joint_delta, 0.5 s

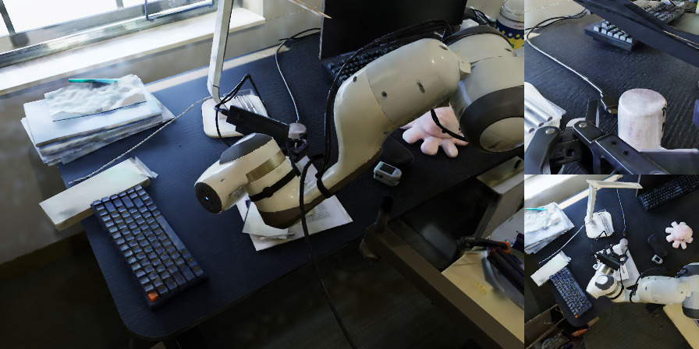R joints 55 71 -7 -60 -57 82 -43, 584 314 93, 40 -89 -22, -91 -41 -2, 82. Camera -81 880 791, 58 -42 -70, -59 -81 0

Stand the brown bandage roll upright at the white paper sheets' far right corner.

R510465509490507476476499
